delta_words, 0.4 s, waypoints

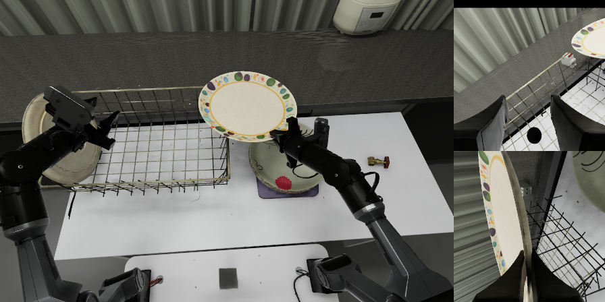R 134 570 357, -48 48 73, 14 87 -48, 2. L -286 437 341, 27 38 89, 81 40 -42, 50. Camera 865, 0 88 47, 100 0 0

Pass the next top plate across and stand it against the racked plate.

R left 62 up 43 away 20 tipaway 3 ccw 11 tipleft 1 close 2 L right 46 down 15 near 4 tipaway 4 cw 5 tipleft 13 open 1
